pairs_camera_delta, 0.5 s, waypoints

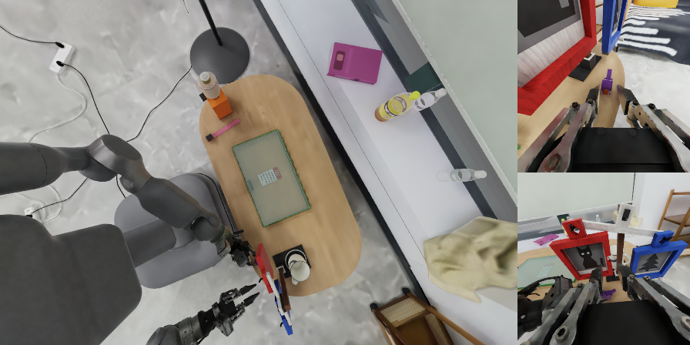R -13 412 634, 87 -31 39, 36 93 -5, 29. L -11 387 782, 60 66 46, -72 69 -5, 31. Camera 841, 0 -6 -100

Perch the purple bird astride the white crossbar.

R: position x=+0 y=+0 z=+0 rotation rx=+0.0 ry=+0.0 rz=+0.1 grip=+1 | L: position x=+7 y=+5 z=+6 rotation rx=+0.1 ry=+0.0 rz=-0.5 grip=+1
